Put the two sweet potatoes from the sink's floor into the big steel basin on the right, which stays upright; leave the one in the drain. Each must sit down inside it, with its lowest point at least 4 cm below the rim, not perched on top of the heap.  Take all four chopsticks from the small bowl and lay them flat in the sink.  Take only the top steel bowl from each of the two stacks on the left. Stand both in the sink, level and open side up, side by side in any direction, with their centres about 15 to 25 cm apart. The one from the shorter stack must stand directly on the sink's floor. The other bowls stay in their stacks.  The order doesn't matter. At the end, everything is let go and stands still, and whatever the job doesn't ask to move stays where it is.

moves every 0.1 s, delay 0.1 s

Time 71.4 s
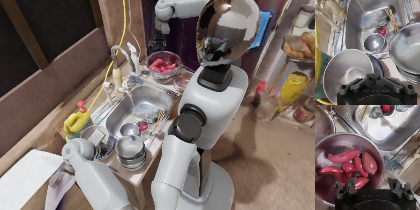C549 R496696529484599506405486473069e595605519 L436714372501583556582532452002e496651264

L503489503497501505498
L505488503494501508498
L508484506493502509498
L507488506495502507498
L505489507494502508498
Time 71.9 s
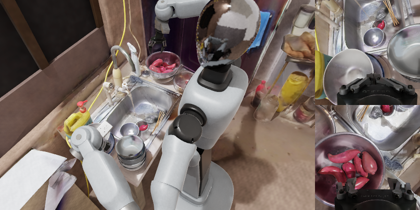C549 R496696529484599506405486473069e595605519 L438709373493587548578535448002e494651265

L505489507492501509498
L508486510492502510498
L508487509492502510498
L507488510491502511498
L506489510492502510498
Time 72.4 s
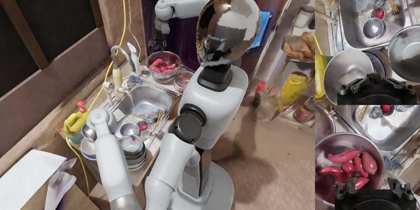C549 R496696529484599506405486473069e595605519 L440704376479592534572538442002e486649268

L505492508496502506498
L501496503
L499498501
L498498501
L498498501
L498498501
L499498500
hold
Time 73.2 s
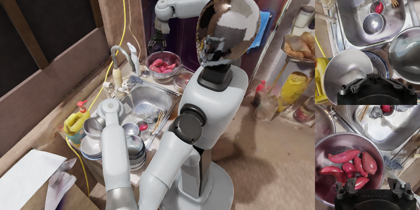C549 R496696529484599506405486473069e595605519 L441702378475592531569539439002e480646271

hold
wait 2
L500501503500501499498e497499502
L501505512500503498498e490496506
L503511524501506496498e480491512
L505516534502509494498e472488519
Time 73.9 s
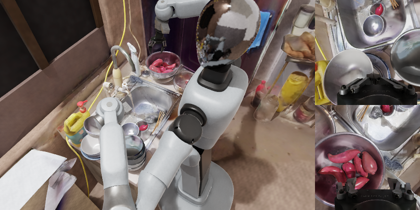C549 R496696529484599506405486473069e595605519 L442703383478592533567539436002e475644274

L509523543503510492498e465486527
L512529551503510490498e458485536
L518536556502510488498e453485546
L522541560502509488498e452487555
L526547561502508487498e455490563
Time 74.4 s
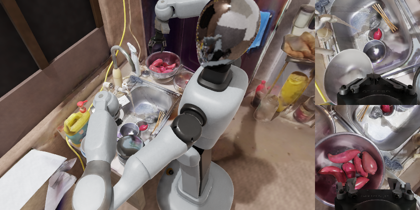C549 R496696529484599506405486473069e595605519 L449718411501591541560533427002e456638294

L529553560502506487498e459494570
L530557558501503489498e464498576
L532561554500502490498e471502581
L532562551500500492498e479506583
L528563547500498495498e487509583
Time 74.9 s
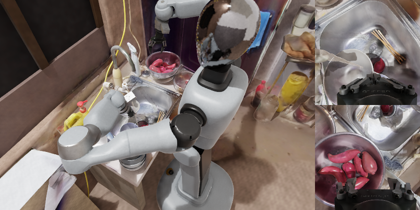C549 R496696529484599506405486473069e595605519 L466745443521587545560524424002e438637330

L526561543500498497498e495512581
L523558539500497499498e502514576
L518553535501497501498e508515569
L516546531501497502498e512515560
L512538526501497503498e514513551
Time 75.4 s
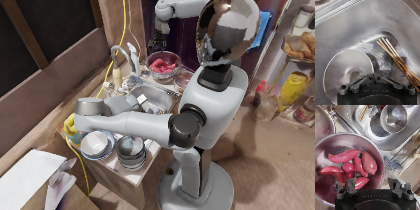C549 R496696529484599506405486473069e595605519 L478771464520585548564525428002e437642365

L510529523502498503498e514511541
L506521516502499502498e511508529
L503513509e507505517
L500506503e503503507
L500502501
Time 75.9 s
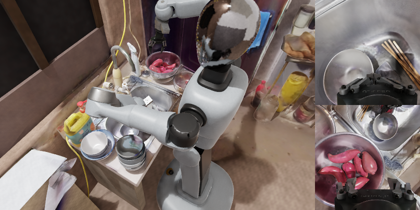C549 R496696529484599506405486473069e595605519 L481780471517585550565529429002e442646380

L500502499
L500502499
L500502499
hold
L499506501503497501498
L498511503506495502498
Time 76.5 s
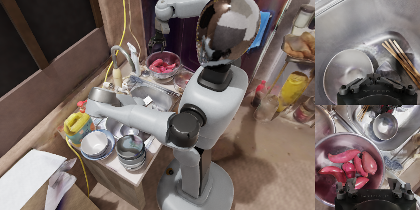C549 R496696529484599506405486473069e595605519 L480781472515584553566531431002e442647380

L500513499504496502498
L500508498501498501526
L500503500500499500526
L500501500500500500521
L500501500500500500506
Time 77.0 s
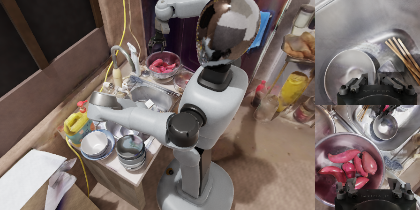C549 R496696529484599506405486473069e595605519 L480784472512582556568534435026e442651379

L500495498501500500540
L500489496501499501540
L499485495501499501532e498485498
L501484496501500500514e498484498
L500485495501500501500
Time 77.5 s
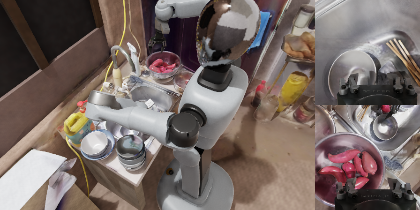C549 R496696529484599506405486473069e595605519 L480779471511581558568536436068e441648378

L501486495
L501486494
L500484496501500501500
L499490497
L501497498
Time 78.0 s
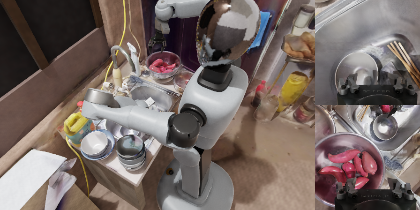C549 R496696529484599506405486473069e595605519 L480773469509580559568538437070e440642375

hold
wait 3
L505480500499500499500e497490492
L518435498497501498500e494468475
L532396494497503498500e493452462
L535407491499505499500e497459466
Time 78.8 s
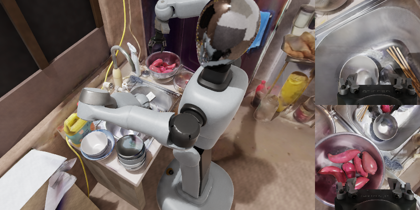C549 R496696529484599506405486473069e595605519 L484751468510583555568535436070e438635369

L524456491500504499500e499482484
L510492495
L502501498
hold
hold
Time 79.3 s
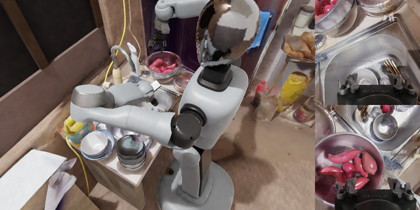C549 R496696529484599506405486473069e595605519 L490740466512583555566535433070e438627362

hold
hold
hold
hold
hold
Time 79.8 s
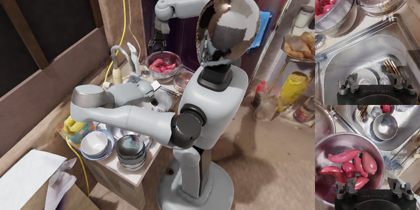C549 R496696529484599506405486473069e595605519 L490740466512583555566534433070e438627362

hold
hold
hold
hold
hold
